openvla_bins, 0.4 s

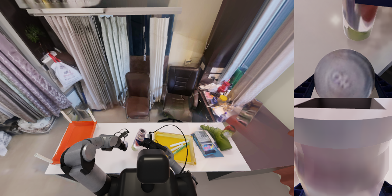R -80 410 1131, -76 -29 58, 60 3 80, 85. L -214 426 1007, 23 46 86, 74 49 -45, 82. Camera 1302, 2 -69 -72

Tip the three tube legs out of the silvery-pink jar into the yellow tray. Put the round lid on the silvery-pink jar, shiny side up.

97 110 152 205 138 73 109 128 127 128 128 128 128 103
